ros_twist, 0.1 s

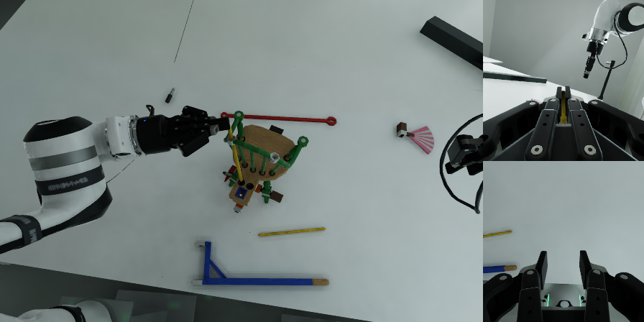R 409 -383 311, 0 0 -100, 5 -100 0, 38. L 431 81 326, 25 -96 11, -94 -21 27, 7. Camera 140 8 756, 45 5 -89, 14 -99 1

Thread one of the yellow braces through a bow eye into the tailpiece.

right_twist: {linear: {x: 0.000, y: 0.000, z: 0.000}, angular: {x: 0.00, y: 0.00, z: 0.00}}
right_gripper: {position: 0.039}
left_twist: {linear: {x: -0.002, y: -0.001, z: 0.004}, angular: {x: 0.00, y: 0.00, z: 0.00}}
left_gripper: {position: 0.000}
